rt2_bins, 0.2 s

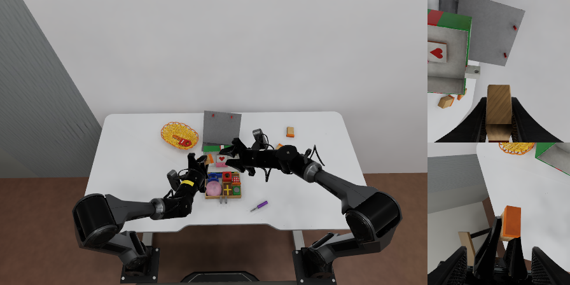R 280 2 263, 32 81 -49, -29 -41 -86, 47. L 293 79 211, 89 -30 -34, 41 23 88, 17. Camera -156 42 1027, 54 0 -84, 1 -100 0

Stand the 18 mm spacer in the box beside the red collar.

0 128 131 128 132 140 133 140 125 123 135 111 126 132 245
